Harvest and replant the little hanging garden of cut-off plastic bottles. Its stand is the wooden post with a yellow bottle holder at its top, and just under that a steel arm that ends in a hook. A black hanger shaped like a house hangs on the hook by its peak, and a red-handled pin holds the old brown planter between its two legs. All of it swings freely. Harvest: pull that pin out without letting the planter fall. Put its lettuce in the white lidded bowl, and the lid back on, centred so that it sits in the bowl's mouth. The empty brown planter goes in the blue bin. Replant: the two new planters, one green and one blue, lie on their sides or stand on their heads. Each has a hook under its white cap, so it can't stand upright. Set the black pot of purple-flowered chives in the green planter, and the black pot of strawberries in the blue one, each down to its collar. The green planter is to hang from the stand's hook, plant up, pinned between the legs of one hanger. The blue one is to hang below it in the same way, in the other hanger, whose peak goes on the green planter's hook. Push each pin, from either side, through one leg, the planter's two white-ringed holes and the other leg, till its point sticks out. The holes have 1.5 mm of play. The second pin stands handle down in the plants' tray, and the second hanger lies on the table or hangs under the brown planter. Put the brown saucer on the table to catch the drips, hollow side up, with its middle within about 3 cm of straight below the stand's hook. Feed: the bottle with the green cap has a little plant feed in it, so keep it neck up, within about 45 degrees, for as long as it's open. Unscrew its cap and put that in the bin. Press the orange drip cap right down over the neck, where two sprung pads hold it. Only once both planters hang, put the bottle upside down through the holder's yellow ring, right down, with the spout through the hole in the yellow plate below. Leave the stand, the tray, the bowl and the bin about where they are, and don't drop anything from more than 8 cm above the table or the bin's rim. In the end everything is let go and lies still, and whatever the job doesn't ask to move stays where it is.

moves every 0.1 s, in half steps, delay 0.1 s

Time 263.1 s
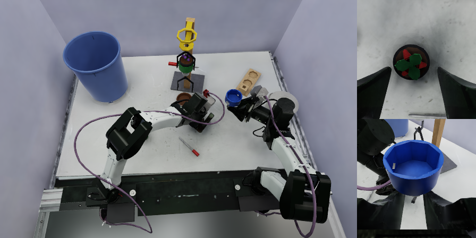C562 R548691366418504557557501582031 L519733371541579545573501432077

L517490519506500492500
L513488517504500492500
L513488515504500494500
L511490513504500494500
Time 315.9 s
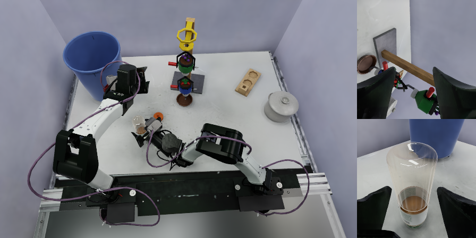C562 R451716354423489563564500577079 L460685401505551586492415552062

hold
R500498498500500502460
R500498500500500502460
R500498500500500502460
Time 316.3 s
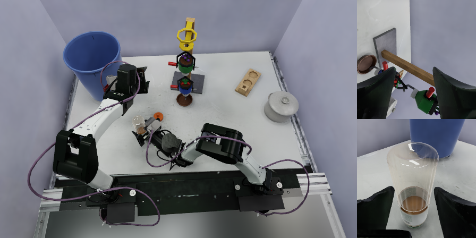C562 R450716354423489563563500577060 L460685401505551586492415552062

R500498500500500502460
R500498500500500502460
R500498500500500502460
hold
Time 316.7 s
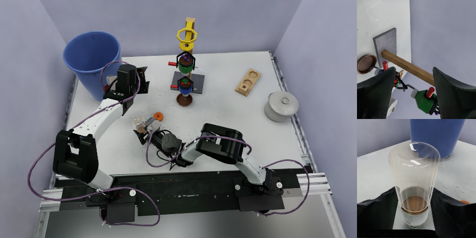C562 R450716354423489563563500577051 L460685401505551586492415552062

hold
R500468500500500504490 L509496490499510510500
R500438500502500506490 L519492481501520520500
R500432500502500506490 L519490481501522522500
R502418500 L526482473502528528500
R502402498504500508490 L532474468504534532500
